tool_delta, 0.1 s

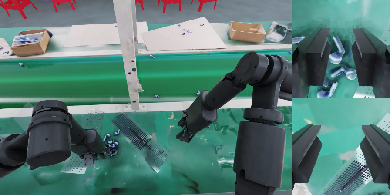R 127 520 217, -19 98 5, -23 1 -97, 39. L -185 580 140, 0 100 0, -99 0 -12, 21. Base. Camera 613, -1 81 58, 100 1 0

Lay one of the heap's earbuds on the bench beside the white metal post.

R500500500500500500501 L500500502500500500501 B500500500
